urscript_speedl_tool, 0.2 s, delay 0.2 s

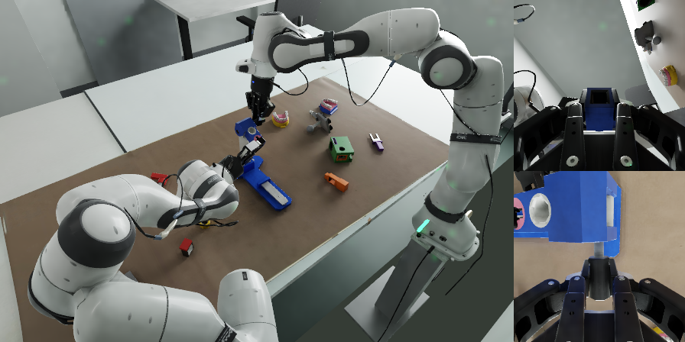R 3 654 910, -11 98 -17, -60 7 80, 22. L 11 673 809, 66 -12 74, -25 89 37, 32. Camera 868, 0 70 71, 100 0 0

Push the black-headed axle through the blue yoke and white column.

speedl(in_tool([0.002, -0.002, -0.002, 0.00, 0.00, 0.00]), a=5) # right
rq_move(254) # right
speedl(in_tool([0.000, 0.000, 0.000, 0.00, 0.00, 0.00]), a=5) # left
rq_move(255) # left
